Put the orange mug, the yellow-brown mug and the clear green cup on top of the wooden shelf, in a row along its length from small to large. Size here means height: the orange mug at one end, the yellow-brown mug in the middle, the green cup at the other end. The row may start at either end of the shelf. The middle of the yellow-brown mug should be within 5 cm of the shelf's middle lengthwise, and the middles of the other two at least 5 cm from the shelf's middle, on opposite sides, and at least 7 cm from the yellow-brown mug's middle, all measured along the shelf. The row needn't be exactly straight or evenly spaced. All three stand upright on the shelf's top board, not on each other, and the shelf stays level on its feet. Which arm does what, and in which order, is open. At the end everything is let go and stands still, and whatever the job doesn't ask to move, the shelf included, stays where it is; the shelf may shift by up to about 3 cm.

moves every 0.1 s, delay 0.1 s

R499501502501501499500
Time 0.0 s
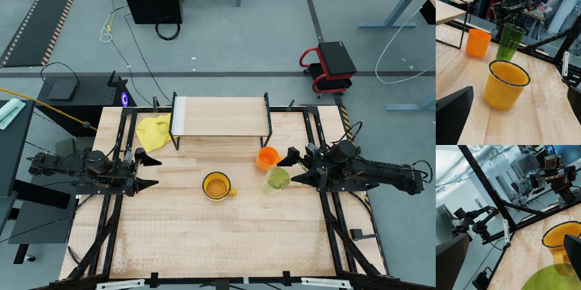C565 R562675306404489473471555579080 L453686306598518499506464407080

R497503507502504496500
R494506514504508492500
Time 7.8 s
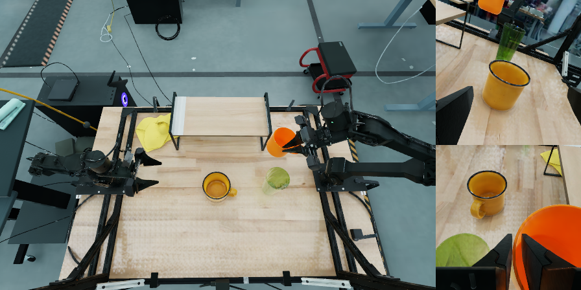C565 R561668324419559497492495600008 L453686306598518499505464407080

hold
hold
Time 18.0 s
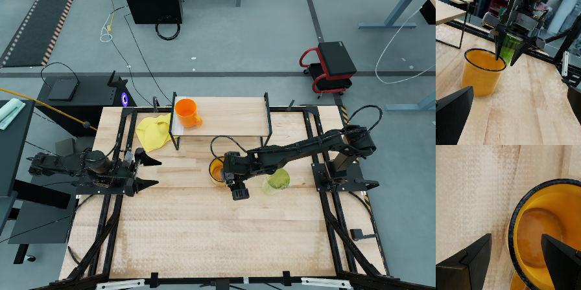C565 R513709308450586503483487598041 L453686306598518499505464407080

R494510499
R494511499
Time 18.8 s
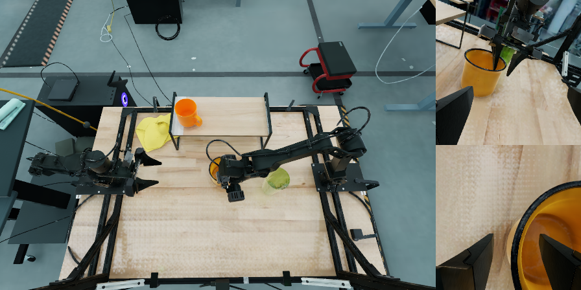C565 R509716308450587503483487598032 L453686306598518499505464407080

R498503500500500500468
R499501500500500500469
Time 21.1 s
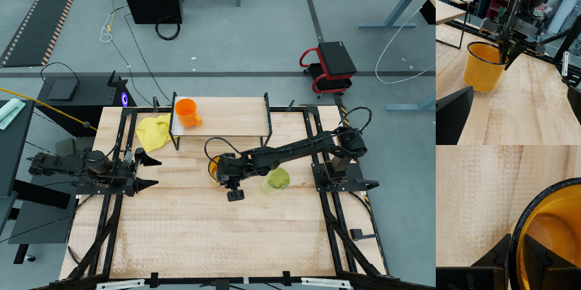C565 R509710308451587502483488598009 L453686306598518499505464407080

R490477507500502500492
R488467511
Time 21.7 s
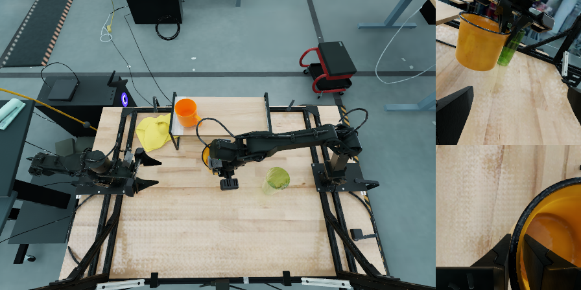C565 R503689315451587505488488598009 L453686306598518499505464407080

R502459517500503500492
R505466513
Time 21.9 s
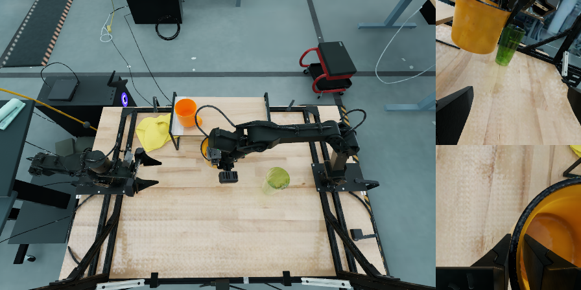C565 R503679319451587506490488599009 L453686306598518499505464407080

R505474510500502499492
R503484506
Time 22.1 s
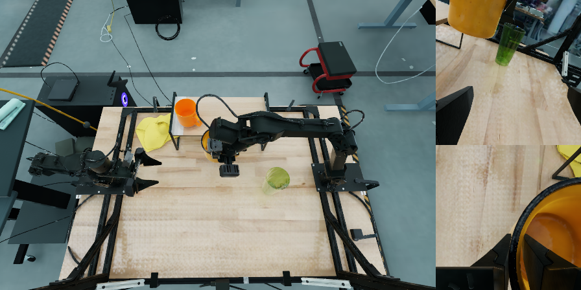C565 R504673321451587507491487599009 L453686306598518499505464407080

R501494502
hold
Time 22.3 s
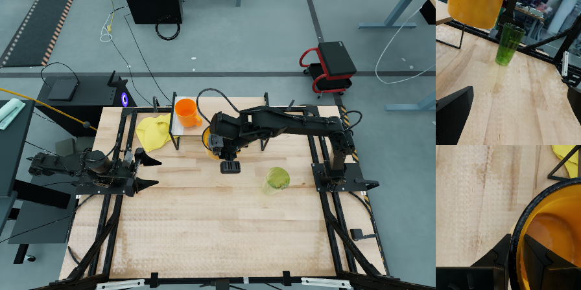C565 R504672322451587507492487599009 L453686306598518499505464407080

hold
hold
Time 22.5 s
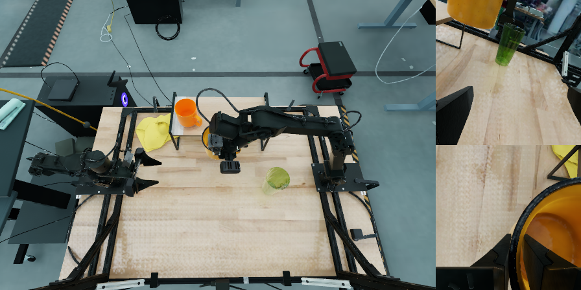C565 R504672322451587507491487599009 L453686306598518499505464407080

hold
R498502510500502500492
R494503536500506500492
R492505566500511500492
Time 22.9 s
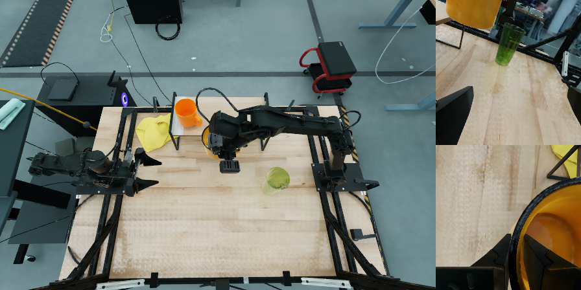C565 R503673326452587508495488599009 L453686306598518499505464407080

R495507584500513500492
R501508580500512500492
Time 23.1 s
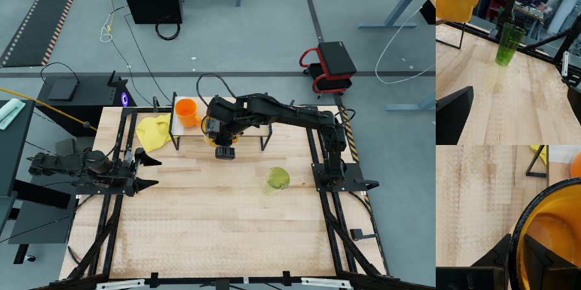C565 R501674344453587513505488599009 L453686306598518499505464407080

R503506554500508500492
R501503522500504500492
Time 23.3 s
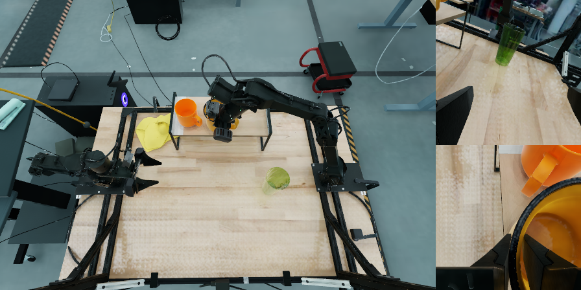C565 R502676358454587517512487598009 L453686306598518499505464407080

R499500502
R499499498
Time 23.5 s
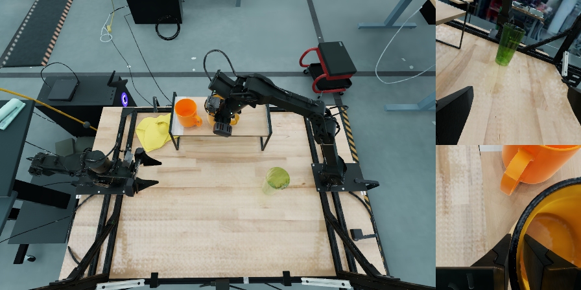C565 R502676358454587517512487598009 L453686306598518499505464407080

hold
hold
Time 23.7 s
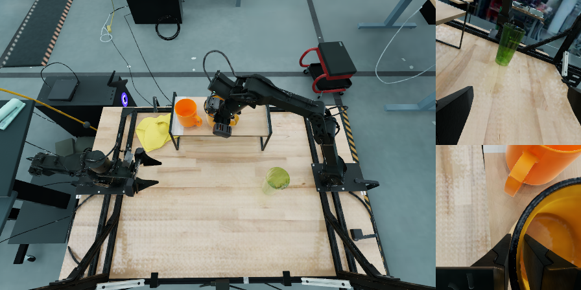C565 R502676358454587516512488599009 L453686306598518499505464407080

hold
hold
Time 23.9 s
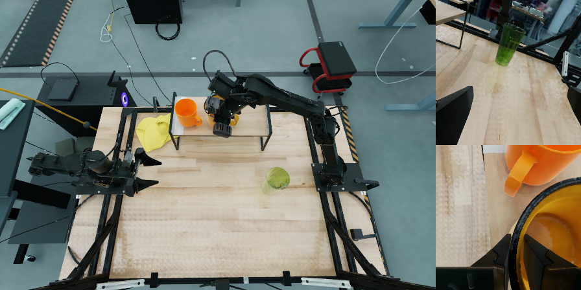C565 R502676358454587516512488599009 L453686306598518499505464407080

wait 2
R500502500
R500504499
R500505500
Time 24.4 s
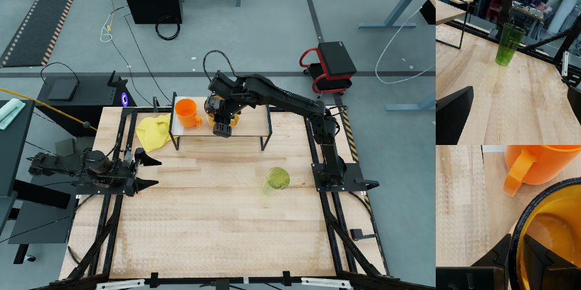C565 R502677358454587516512488599009 L453686306598518499505464407080

R500504500
R501504500
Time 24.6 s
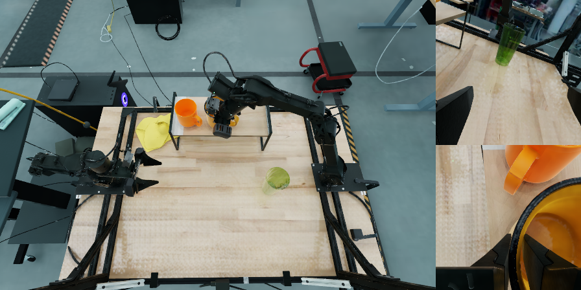C565 R502677358454587516512488599009 L453686306598518499505464407080

R501505500
R500504500
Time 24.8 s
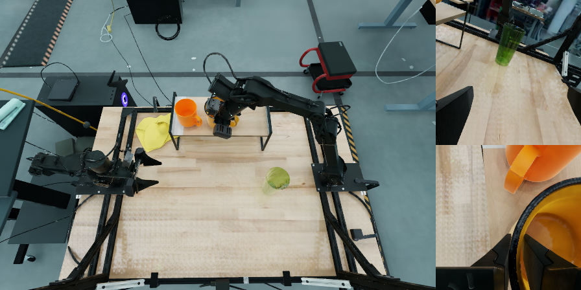C565 R502678358454587516512488599009 L453686306598518499505464407080

R500503500
R500503500
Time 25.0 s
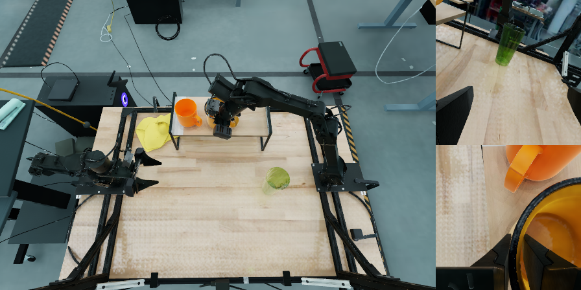C565 R502679358454587516512488599009 L453686306598518499505464407080

R500504500
R500502500500500500534
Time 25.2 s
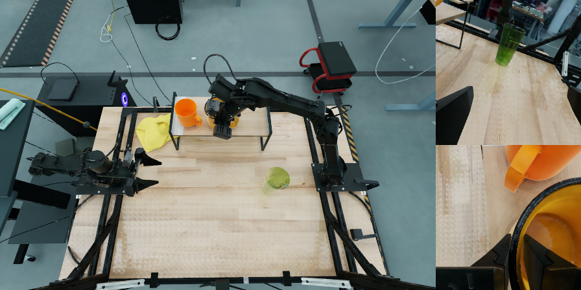C565 R502679358454587517512488599009 L453686306598518499505464407080

R500501499500500500534
R501501500500500500526
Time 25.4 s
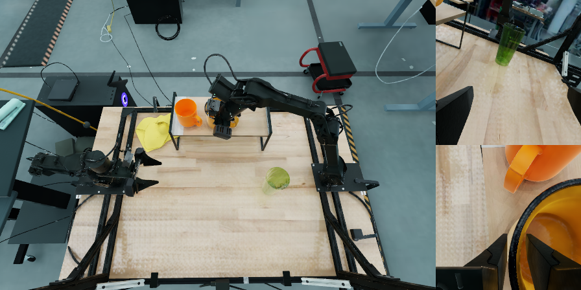C565 R502679358453587517512487598035 L453686306598518499505464407080

R501503500499500499507
R501503500
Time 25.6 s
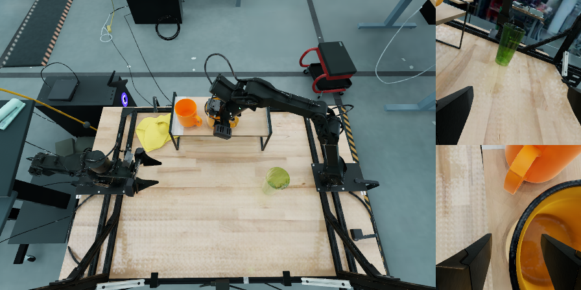C565 R502679358453586517512487598041 L453686306598518499505464407080

hold
hold
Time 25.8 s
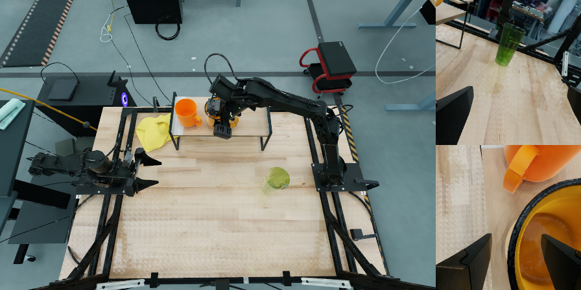C565 R502679358453587517512487598041 L453686306598518499505464407080

hold
hold
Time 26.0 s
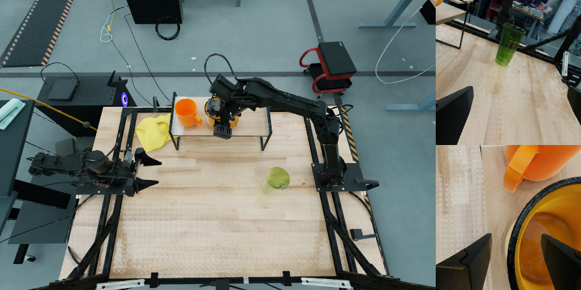C565 R502679358453587517512488598041 L453686306598518499505464407080

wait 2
R503494499500499502500
R512481498501499505500
R522466496501500509500
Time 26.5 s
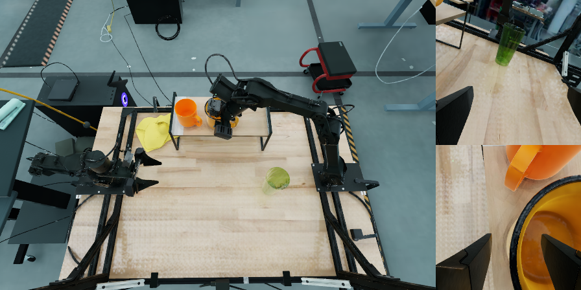C565 R504677357451586516512488599041 L453686306598518499505464407080

R528458493501500512500
R528463492501499512500
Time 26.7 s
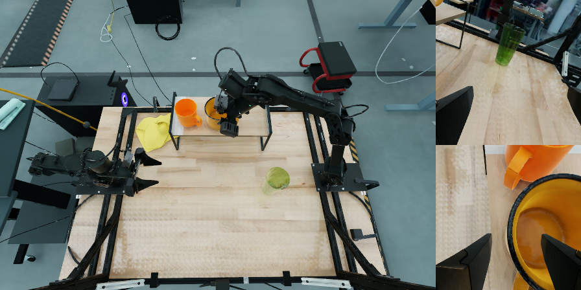C565 R510668356444581517513488598041 L453686306598518499505464407080

R520477494501499508500
R509491497501500503500
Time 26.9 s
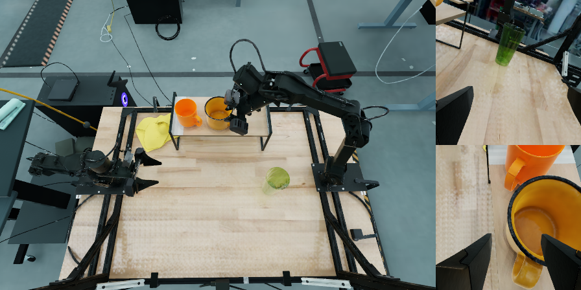C565 R514662355438577517513488598041 L453686306598518499505464407080

R502498499
hold
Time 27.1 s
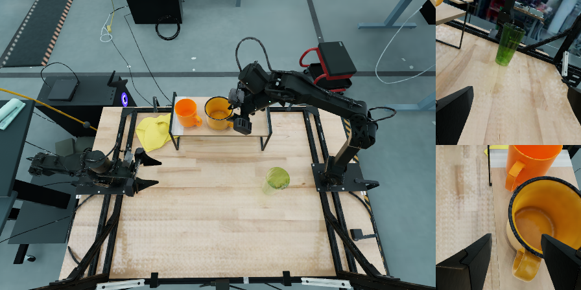C565 R514662354438577517513488598041 L453686306598518499505464407080

hold
hold
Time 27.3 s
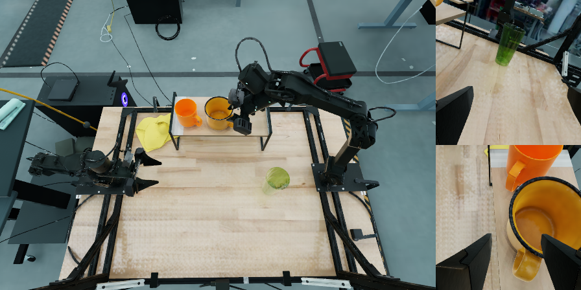C565 R515661354438577517513488598041 L453686306598518499505464407080

R504502497499498500500
R512506489499495498500
R523513478498490495500
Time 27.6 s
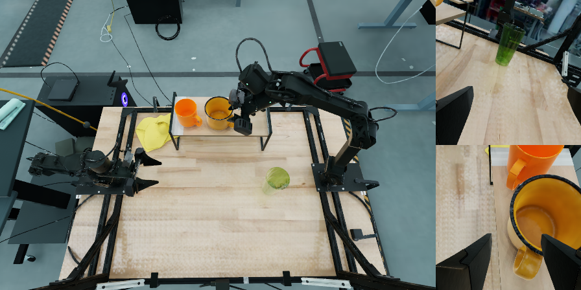C565 R517663353439578515510489599041 L453686306598518499505464407080

R534518467497486493500
R544524460496483492500
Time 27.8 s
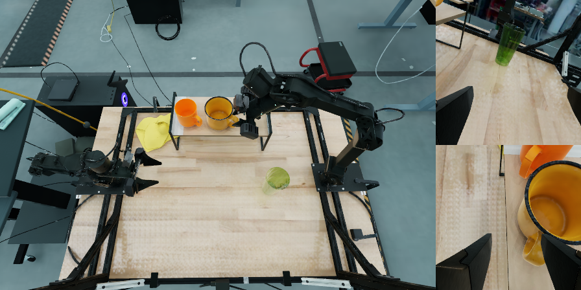C565 R523666347441581508500491600041 L453686306598518499505464407080

R550529456496481492500
R554531455495480493500
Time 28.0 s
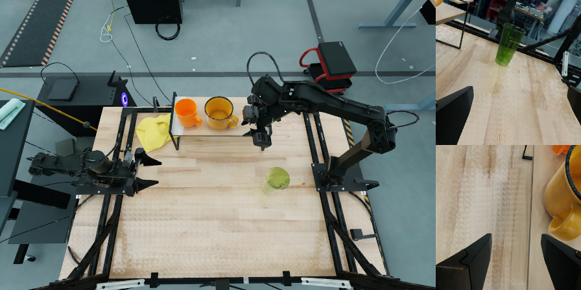C565 R533671338445584498487494599041 L453686306598518499505464407080

R555532456494480494500
R552531460494482495500
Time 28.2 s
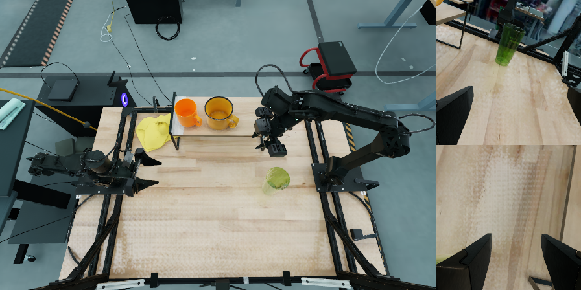C565 R544677329450586487473499596041 L453686306598518499505464407080

R546528465495485495500
R535521474496488496500
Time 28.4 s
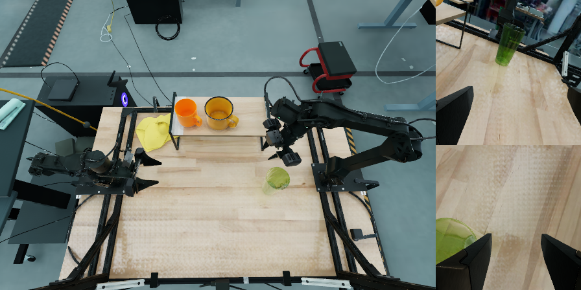C565 R554683321455587479463503593041 L453686306598518499505464407080

R521513485497493498500
R509506494498497500500
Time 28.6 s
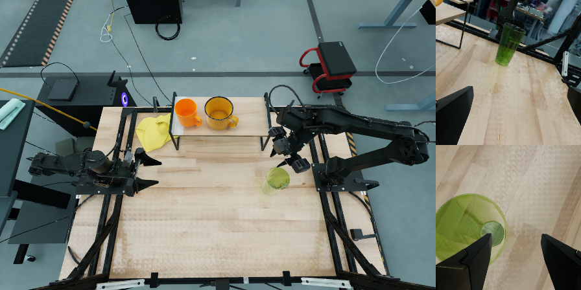C565 R559686318458587474457506590041 L453686306598518499505464407080

R502501498
hold
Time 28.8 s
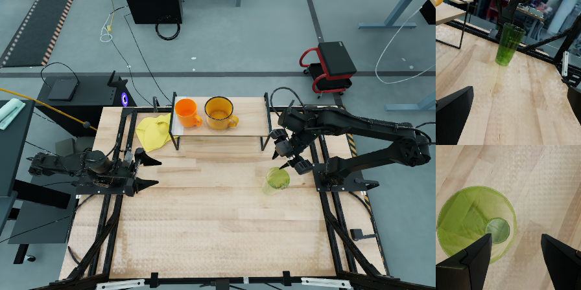C565 R560686318458587473457507590041 L453686306598518499505464407080

hold
hold
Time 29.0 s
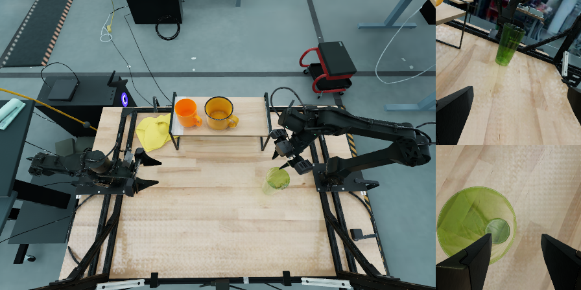C565 R560686317458587473457507590041 L453686306598518499505464407080

hold
R498505498
R495510496
R495513495
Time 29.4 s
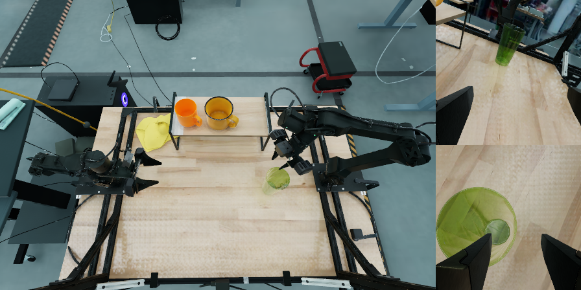C565 R559688317457586473456506590041 L453686306598518499505464407080

R495513495
R497510496
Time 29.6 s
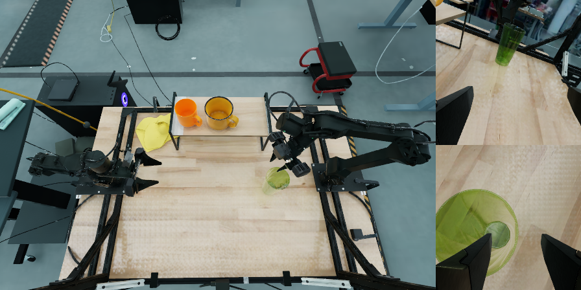C565 R558690316457586473456506590041 L453686306598518499505464407080

R496510496
R495511496
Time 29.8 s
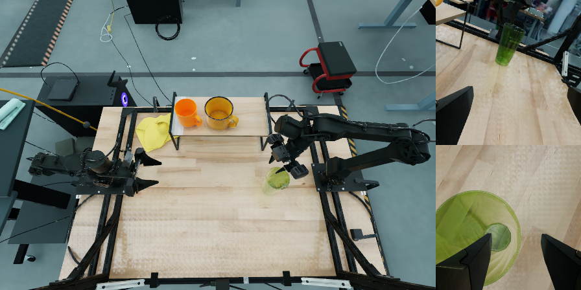C565 R557692315457586473456506590041 L453686306598518499505464407080

R495512496
R496511496
